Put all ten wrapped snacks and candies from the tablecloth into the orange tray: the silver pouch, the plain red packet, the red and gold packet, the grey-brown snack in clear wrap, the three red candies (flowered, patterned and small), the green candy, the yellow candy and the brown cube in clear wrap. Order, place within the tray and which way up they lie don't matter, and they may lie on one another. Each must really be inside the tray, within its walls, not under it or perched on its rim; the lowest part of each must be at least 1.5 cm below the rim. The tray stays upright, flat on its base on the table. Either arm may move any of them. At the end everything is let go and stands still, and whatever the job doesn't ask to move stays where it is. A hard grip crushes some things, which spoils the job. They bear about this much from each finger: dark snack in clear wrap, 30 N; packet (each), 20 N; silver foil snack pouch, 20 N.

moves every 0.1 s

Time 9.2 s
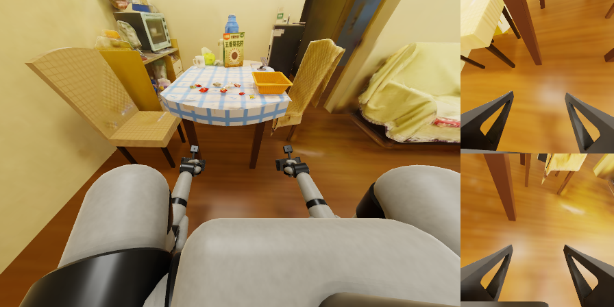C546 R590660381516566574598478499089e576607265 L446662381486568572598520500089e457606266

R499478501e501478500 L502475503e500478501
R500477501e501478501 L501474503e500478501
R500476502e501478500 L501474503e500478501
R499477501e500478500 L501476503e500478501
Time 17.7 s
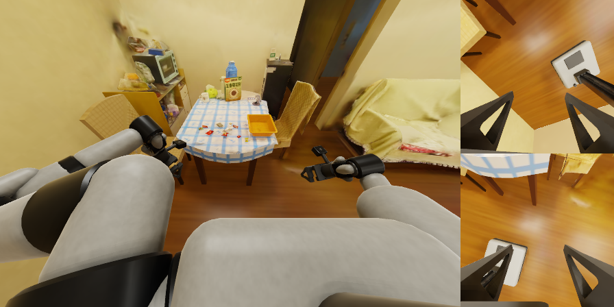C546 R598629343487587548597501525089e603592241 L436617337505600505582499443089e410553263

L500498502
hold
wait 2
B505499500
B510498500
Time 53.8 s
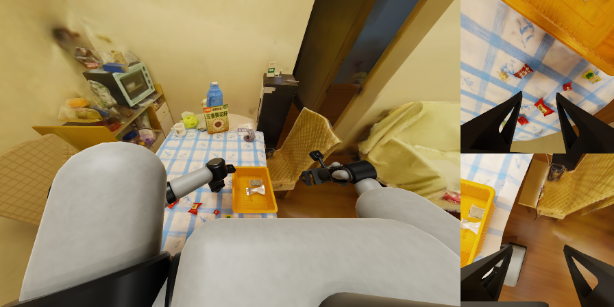C547 R600640342486587548596500527089e606596239 L480652331501600502552501415058e435583270

L430513482497483501500e471499462
L433513482498484501500
L432512483498485501500
L434512481497485500500
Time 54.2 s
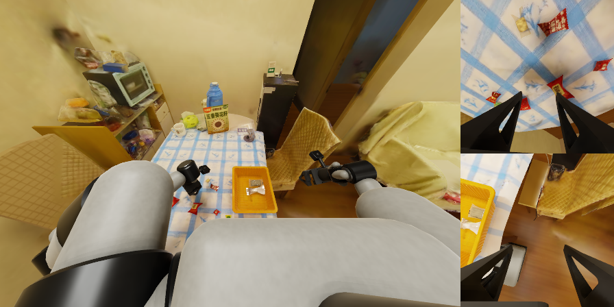C547 R600640342486587548596500527089e606596239 L455655328499600503569502428058e426583257

L436513479497485500500
L444516480497490499500
L449519481497494499500
L463520485497497499500
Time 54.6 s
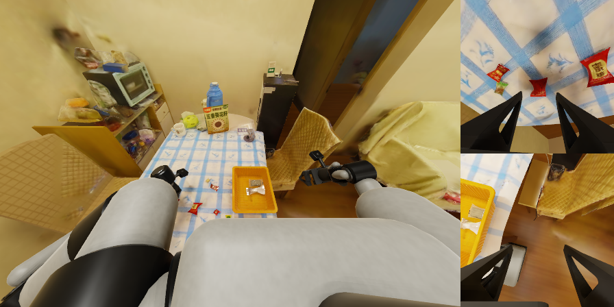C547 R600640342486587548596500528089e606596239 L428660322499600502580502440058e424585244

L478521488497499499500e499500494
L493512494
L496503497
hold
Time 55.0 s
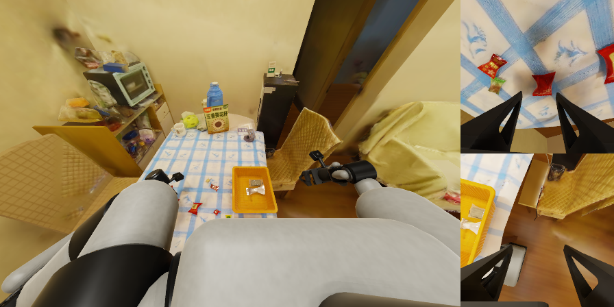C547 R600640342486587548596500527089e606596239 L424665320501600500581500441058e423585243

hold
hold
L503502497499500501512
L506504495499500501512
L506511496499500500506
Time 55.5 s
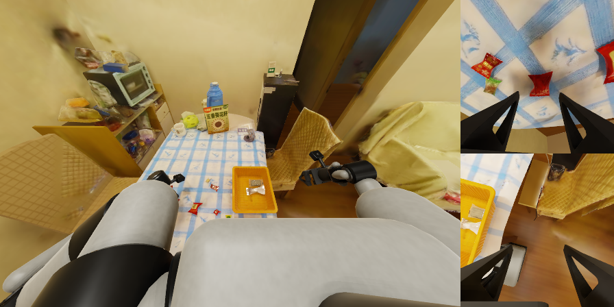C547 R600640342486587548596500527089e606596239 L425666319500600499580500440069e424586243

L502515500
L502519499
L502516501
L501510503
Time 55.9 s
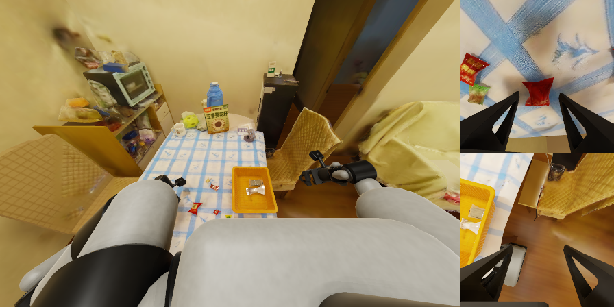C547 R600640342486587548596500527089e606596239 L426673318500600498581499441069e426589243

L501506503
L501502503
L502500502
L502499502
